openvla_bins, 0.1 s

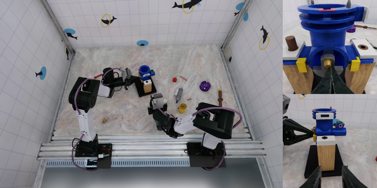R 70 15 915, -19 -79 58, 98 -20 5, 26. L -23 -97 1010, 96 -20 20, 28 83 -48, 0. Camera 945, -4 -49 -87

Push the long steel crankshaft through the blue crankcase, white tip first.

128 128 128 128 128 128 70 130 127 128 128 128 128 0
